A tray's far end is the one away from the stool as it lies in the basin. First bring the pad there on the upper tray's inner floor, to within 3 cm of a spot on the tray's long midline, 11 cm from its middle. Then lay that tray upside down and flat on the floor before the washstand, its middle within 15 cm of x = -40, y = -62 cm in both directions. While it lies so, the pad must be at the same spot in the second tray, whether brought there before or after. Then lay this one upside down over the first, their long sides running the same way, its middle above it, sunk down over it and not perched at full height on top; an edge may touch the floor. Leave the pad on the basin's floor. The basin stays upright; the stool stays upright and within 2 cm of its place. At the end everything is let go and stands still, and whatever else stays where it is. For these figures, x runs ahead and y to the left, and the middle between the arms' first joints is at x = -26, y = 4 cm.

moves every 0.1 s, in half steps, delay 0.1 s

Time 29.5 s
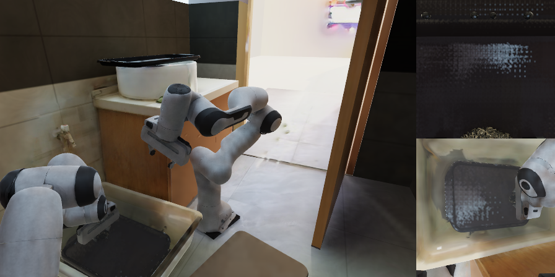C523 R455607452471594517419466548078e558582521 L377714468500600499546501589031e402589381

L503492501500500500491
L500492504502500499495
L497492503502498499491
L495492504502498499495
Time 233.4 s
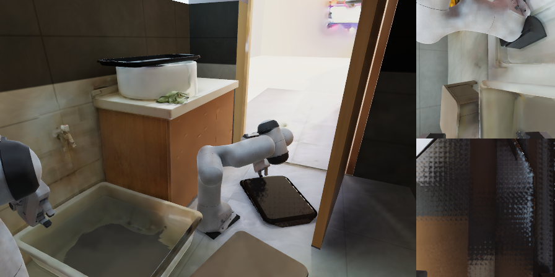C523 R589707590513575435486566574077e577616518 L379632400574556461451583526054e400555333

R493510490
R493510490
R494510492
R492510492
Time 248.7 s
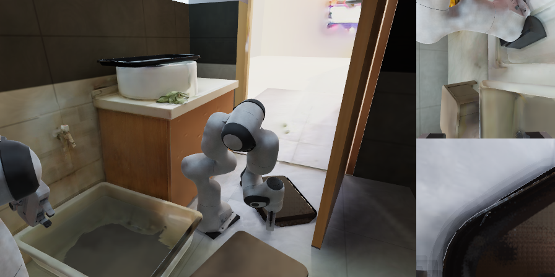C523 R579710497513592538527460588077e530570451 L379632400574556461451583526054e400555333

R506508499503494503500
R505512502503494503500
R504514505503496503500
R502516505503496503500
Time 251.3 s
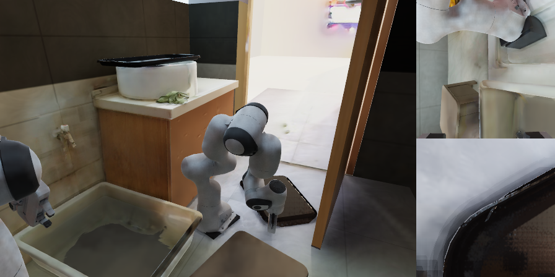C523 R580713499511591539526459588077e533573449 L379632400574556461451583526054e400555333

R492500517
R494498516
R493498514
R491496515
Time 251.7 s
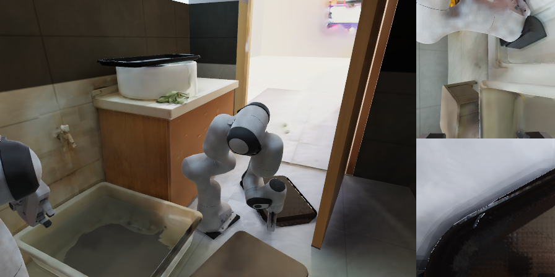C523 R580713502510591539525459588077e535573450 L379632400574556461451583526054e400555333

R491496509
R488496512
R486498517
R485498515
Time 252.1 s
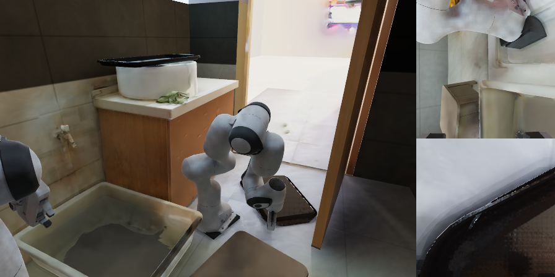C523 R580713503510591539525459588077e536573451 L379632400574556461451583526054e400555333

R483498512
R484498507
R484498503
R484498503
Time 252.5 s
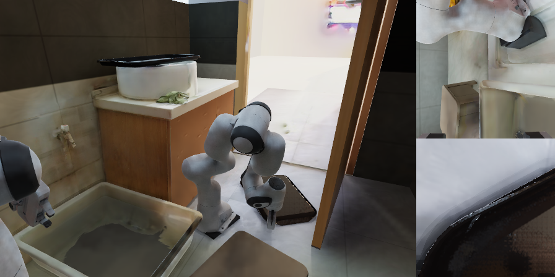C523 R580713504510591539524459588077e537573452 L379632400574556461451583526054e400555333

R484498503
R484498503
R485498500
R489498496
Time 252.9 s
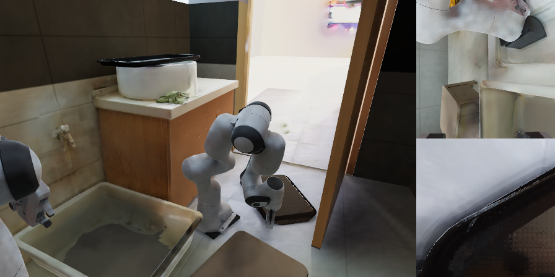C523 R579713505511591540527459587077e538573453 L379632400574556461451583526054e400555333

R497498493
R503498492
R508498492
R508500492
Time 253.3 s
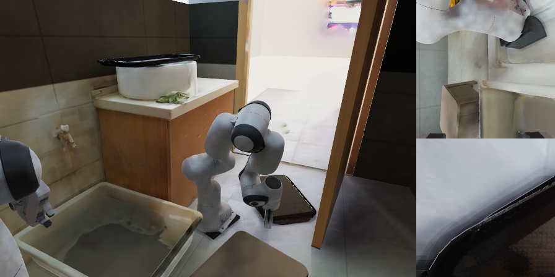C523 R578713505511591539526460588077e537572454 L379632400574556461451583526054e400555333

R506500495
R505500498
R504500500
R504500500
R504500500
R504500500
R504500500
R504500500
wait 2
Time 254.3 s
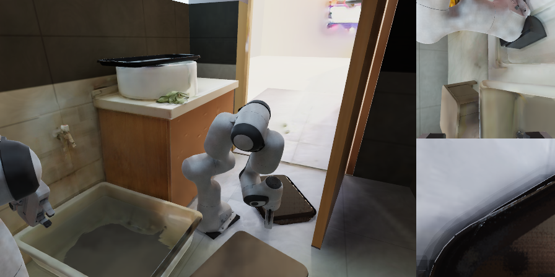C523 R578712504512592538526460588077e537572454 L379632400574556461451583526054e400555333

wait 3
R500502504
R498504505
R499502507
R500500511
R502496514
R503492516
R503490516
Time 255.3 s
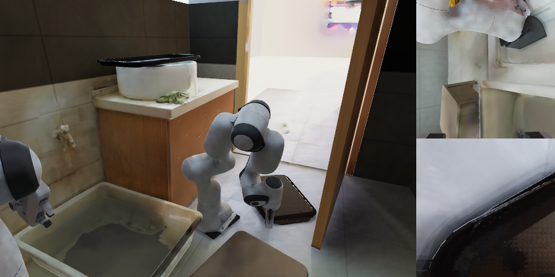C523 R579712505512591539525460588077e537572454 L379632400574556461451583526054e400555333

R502490514
R500494509
R498496505
R498498505
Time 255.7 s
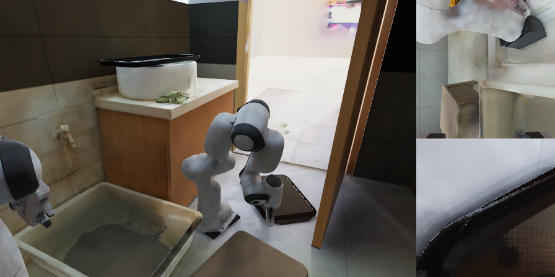C523 R580711507513591539524459588077e537571454 L379632400574556461451583526054e400555333

R497498503
R495498504
R495498504
R497498503
R496500502
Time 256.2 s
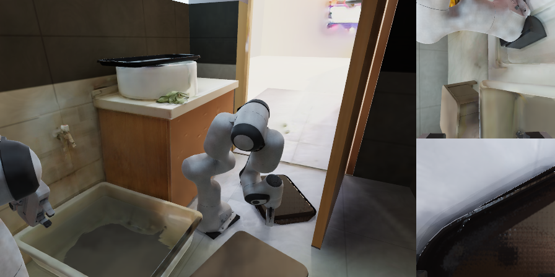C523 R580711507512591540525459587077e537571454 L379632400574556461451583526054e400555333

hold
hold
hold
R497474493
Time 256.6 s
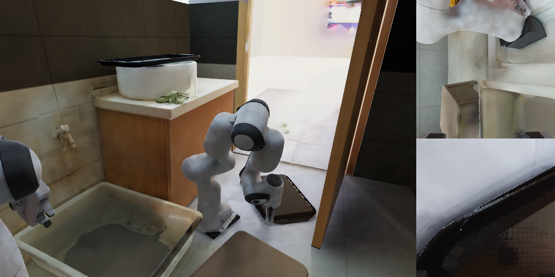C523 R579711507511591539526459587077e535570454 L379632400574556461451583526054e400555333

R497450488
R505406487
R509376481
R503402481e338472469
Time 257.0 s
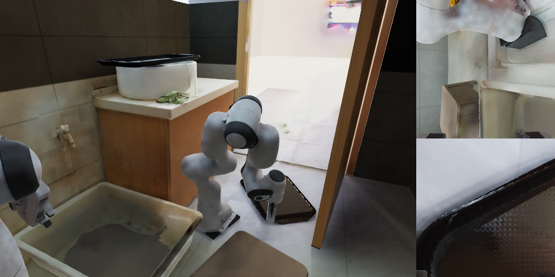C523 R581702508510591540527459587077e525567453 L379632400574556461451583526054e400555333

R499430483e381486474
R499460487499498494500
R499482498504498494500
R500490509506498493500
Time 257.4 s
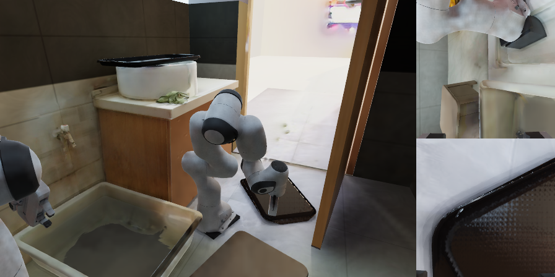C523 R581694505509593536528463589077e511563452 L379632400574556461451583526054e400555333

R502490510508496492500
R502490510508498492500
R504490509508498494500
R505490506508500494500
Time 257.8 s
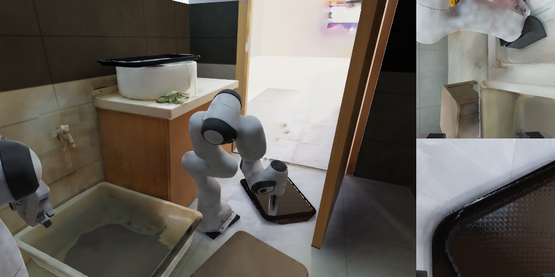C523 R581694505510593536526462589077e511564451 L379632400574556461451583526054e400555333

R503494503506500495500
hold
hold
hold
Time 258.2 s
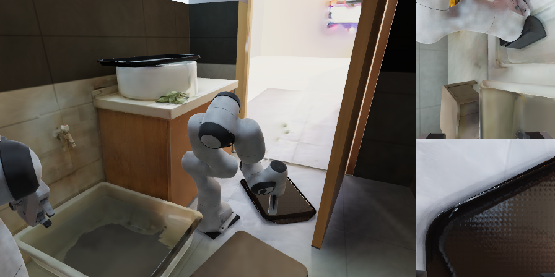C523 R581693506511591540526459587077e509565449 L379632400574556461451583526054e400555333

R500502500e504496505
R504500505496496502500e509498505
R513500514495492504500e518502501
R524498524494486507500e530506498
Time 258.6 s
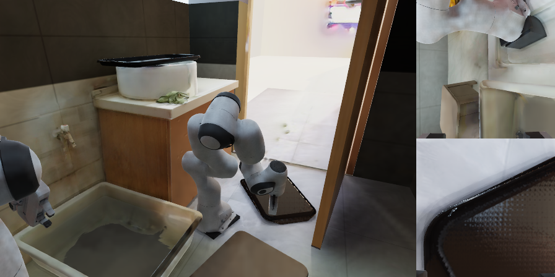C523 R581693506512591540525458588077e510566448 L379632400574556461451583526054e400555333

R534496537493482510500e545512493
R550492548490478511500e559518489
R560490556489474514500e571524488
R567488567485472515500e583530489
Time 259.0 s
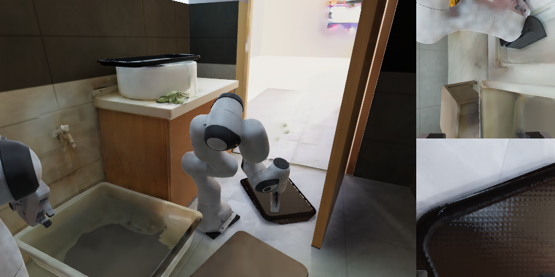C523 R584692513505592538516462591077e515567448 L379632400574556461451583526054e400555333

R569486577483472516500e595536493
R571486586479470516500e604540498
R571486595476470515500e614546506
R568486603472470515500e624550517
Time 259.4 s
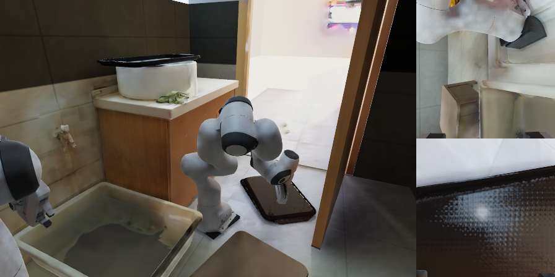C523 R592691524493595529504471596077e528572448 L379632400574556461451583526054e400555333

R567488610469472514500e630556532
R564488618465474511500e635560547
R560490624462476508500e638564564
R553494630459478507500e637568581
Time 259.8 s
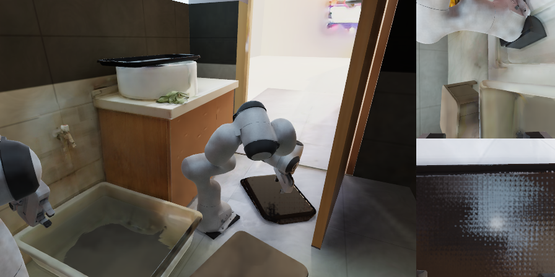C523 R598690540485598512490487599077e545578454 L379632400574556461451583526054e400555333

R545496635458482503500e633572598
R538500639455484502500e626574617
R529502640453486499500e616576632
R521504642454490494500e601576648
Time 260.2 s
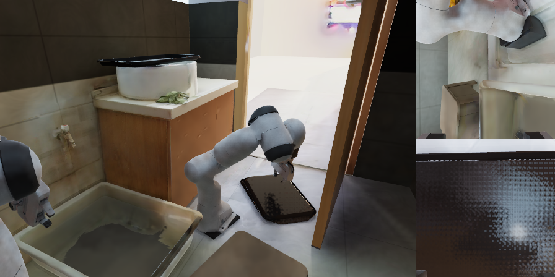C523 R601691558484598488479509597077e562586469 L379632400574556461451583526054e400555333

R510504640452492491500e585576657
R500504638452494486500e569576664
R491504633453496484500e551574668
R483502628454496481500e534572669
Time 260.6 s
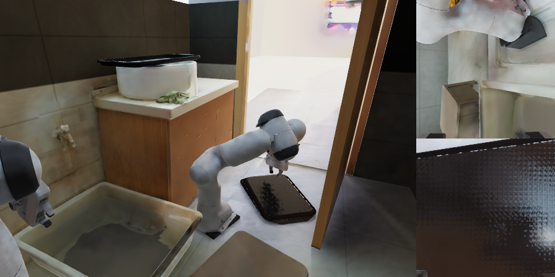C523 R600694576492593463475534591077e572596490 L379632400574556461451583526054e400555333

R477500620456498480500e517568665
R471496611460500478500e501564659
R467492602463500477500e490558649
R464488592466502478500e480552636
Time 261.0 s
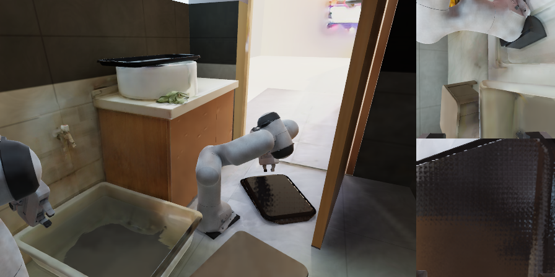C523 R594697590503583444476555580077e575605511 L379632400574556461451583526054e400555333

R464484582471502478500e473546621
R468480571473502479500e469540608
R472478561478502481500e470532590
R479476551485504485500e473524571
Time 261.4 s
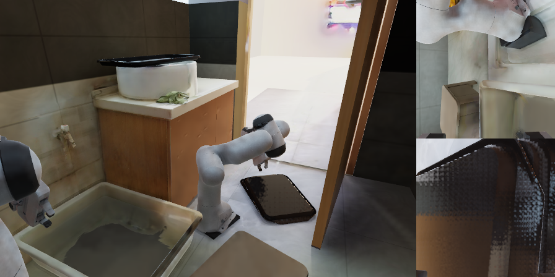C523 R588699599513573433481568571077e572611526 L379632400574556461451583526054e400555333

R487474541489504490500e477516552
R496470530495504494500e484508533
R500468524496506495500
R500468520498506496500
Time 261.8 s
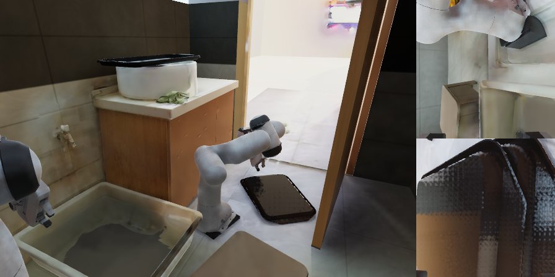C523 R586699601515570430484571568077e570613532 L379632400574556461451583526054e400555333

R500468520
R498468521
R496468521
R496470519
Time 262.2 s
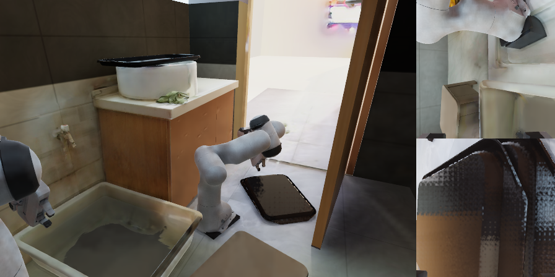C523 R587698601515569430485572568077e570614532 L379632400574556461451583526054e400555333

R495476518
R495486509
R496496502
R498502496
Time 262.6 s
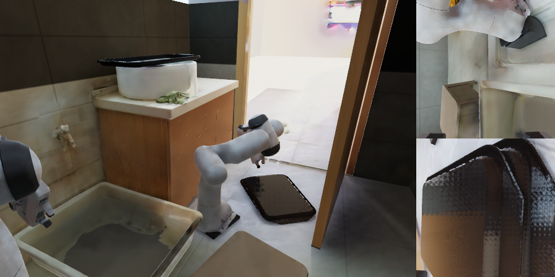C523 R587695604516569429486572568077e569613534 L379632400574556461451583526054e400555333

R498504495
R498504495
R498504495
R498502496
R498502496
hold
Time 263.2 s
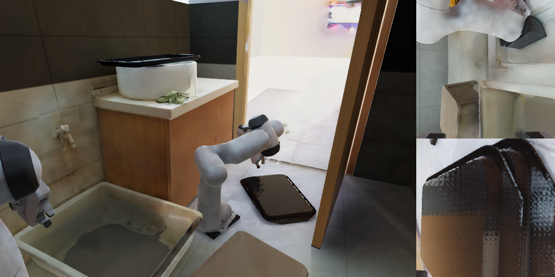C523 R587695604515569429486572568077e569614534 L379632400574556461451583526054e400555333

hold
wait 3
R507518490
R512534484497500499500
R513542481
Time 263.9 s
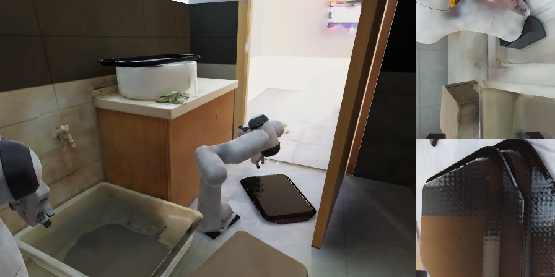C523 R587696603514569429487573567077e569614534 L379632400574556461451583526054e400555333

R514546483497500499500
R514544487
R515536493e512532492
R516530497503498497500e512530492
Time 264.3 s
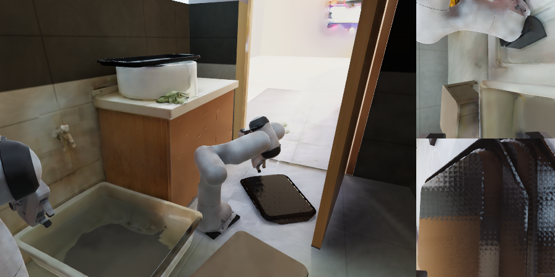C523 R588702599512567426487574565077e570617533 L379632400574556461451583526054e400555333

R517526499
R516518502
R516516502502498495500
R517516503502496495500
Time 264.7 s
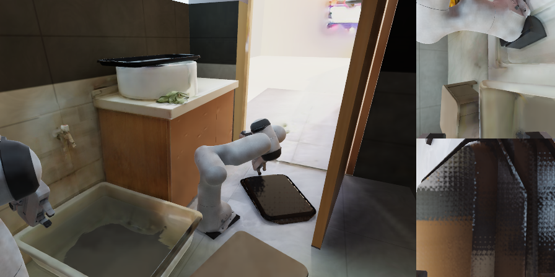C523 R588705598511567426487574566077e571619532 L379632400574556461451583526054e400555333

R517516503502496495500
R518514505502496495500
R516512506502496495500e505524498
R516510506502496495500e504522498
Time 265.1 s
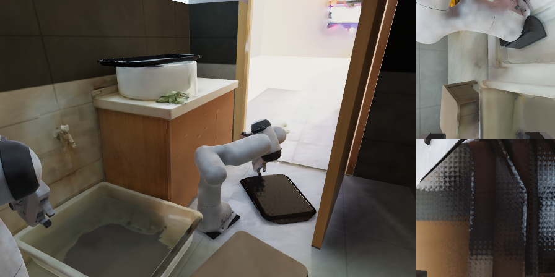C523 R589706597511567426487575565077e572620532 L379632400574556461451583526054e400555333

R515508509502496495500
R514504507500496496500
R514502507500496496500
R510500507
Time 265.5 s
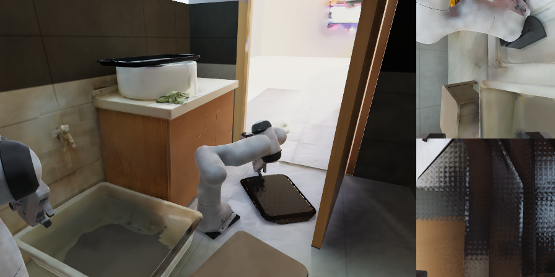C523 R590707598512567427488574566077e572621532 L379632400574556461451583526054e400555333

R506500504
R503500503
hold
R502500495
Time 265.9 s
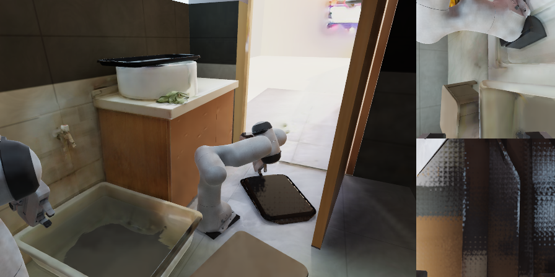C523 R590707598513567427488574566077e572622532 L379632400574556461451583526054e400555333

R503502488
R503500488
R502500484
R501500482
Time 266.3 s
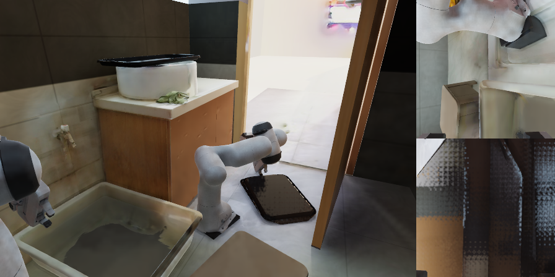C523 R591708598512567427489574566077e573623531 L379632400574556461451583526054e400555333

R499500478
R498500477
R496498480
R493498484
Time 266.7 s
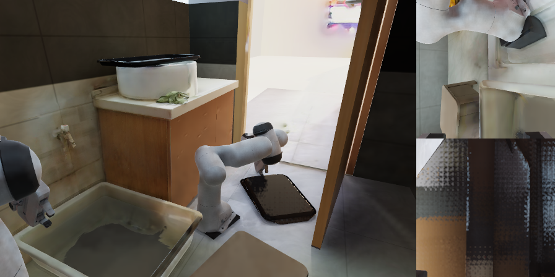C523 R592708596511567426489575566077e573623530 L379632400574556461451583526054e400555333

R492498488e508496483
R491498491501494497500e507496486
R491498491
R491500491
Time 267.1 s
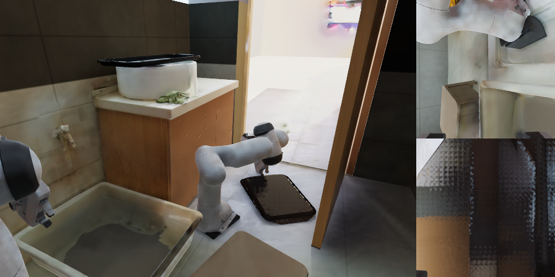C523 R592708596512567427489574566077e574623529 L379632400574556461451583526054e400555333

R493500490
R494498492
R498500495
R498500496
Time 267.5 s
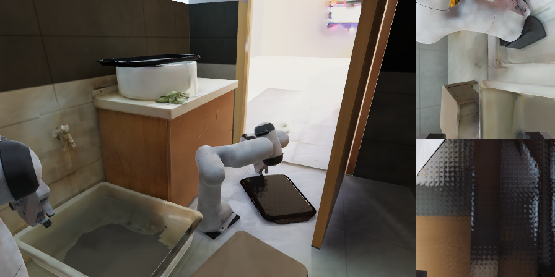C523 R591707595513567427488574566077e574623528 L379632400574556461451583526054e400555333

hold
hold
hold
R501494497496500500495
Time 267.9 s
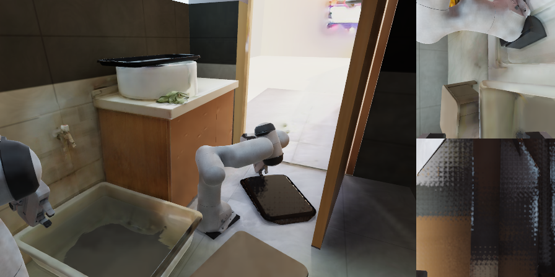C523 R591707595513567427488574566077e574623528 L379632400574556461451583526054e400555333

R501486497488500499495
R503478497483500497491
R504472498479500496491
R503468503476500495491
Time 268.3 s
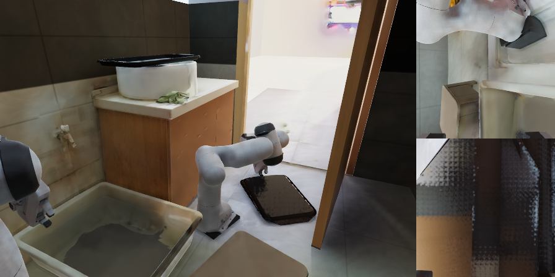C523 R591707593515564425488577563055e574623529 L379632400574556461451583526054e400555333

R505460506474502496491
R508460512477502497495
R508460514478504499495e474512549
R509464516480504500491e479516542
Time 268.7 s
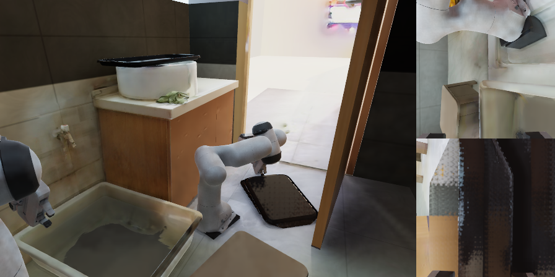C523 R590704592518555418491584554046e572623532 L379632400574556461451583526054e400555333

R507468516484504503491
R506478519489504505491
R506486519494504505491
R504492520496502506491
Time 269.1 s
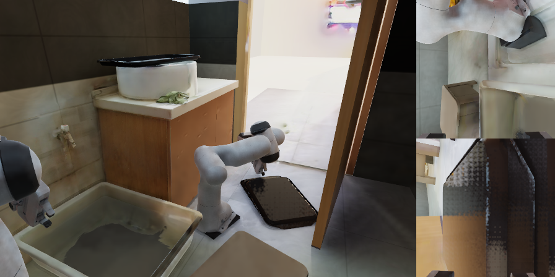C523 R591701592518551416493586550021e571623534 L379632400574556461451583526054e400555333

R504494518496502506491
R503496516498504505494
R506500513499504503491
R508502508501504502496
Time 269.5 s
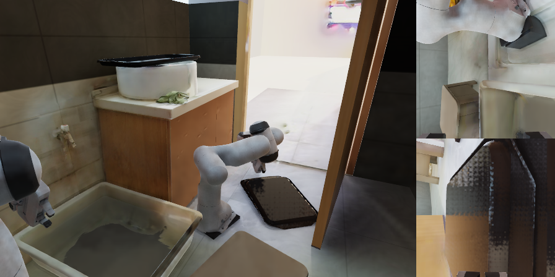C523 R590700594517550415490587549007e570624536 L379632400574556461451583526054e400555333

R510502502500504500495
R508500499500504500495
R504498498
hold
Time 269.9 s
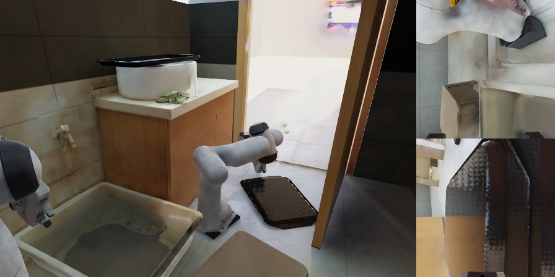C523 R592701594515550414491587549000e569625537 L379632400574556461451583526054e400555333

R498496501
R498496501502498499506
hold
hold
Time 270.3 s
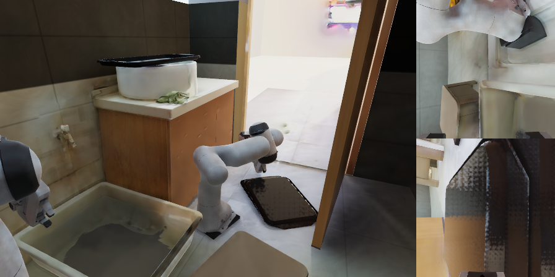C523 R591700594515550415491587549000e570625537 L379632400574556461451583526054e400555333

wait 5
R499470498513498501540
R499442498528498503540
R504414481542498505540
R511396460553500507540
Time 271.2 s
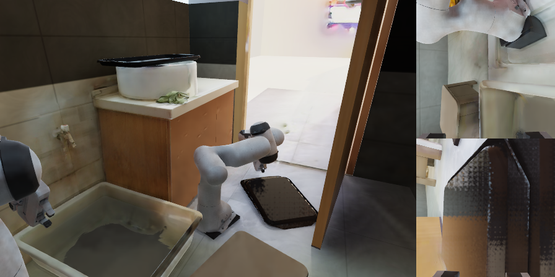C523 R591696596514557419488582556047e572622531 L379632400574556461451583526054e400555333

R508420455539502504531
R498454457525502502518
R485490472510504502500
R474510492
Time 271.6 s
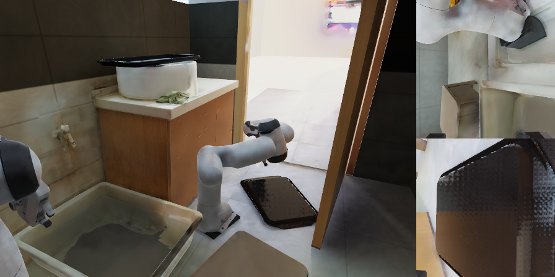C523 R595684590515570430487571569078e576614518 L379632400574556461451583526054e400555333

R472512501
R477510503502506504500
R487506501
hold
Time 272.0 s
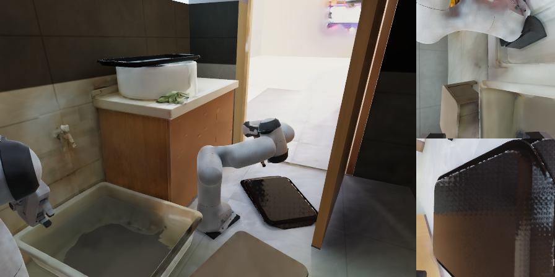C523 R591686590513571430487571569078e576613517 L379632400574556461451583526054e400555333

R504498498
R505494498
R506492499
R506494499
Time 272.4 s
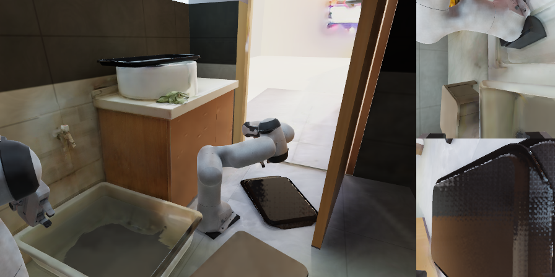C523 R591686590513571430487571569078e576613517 L379632400574556461451583526054e400555333

R504496500
hold
hold
hold
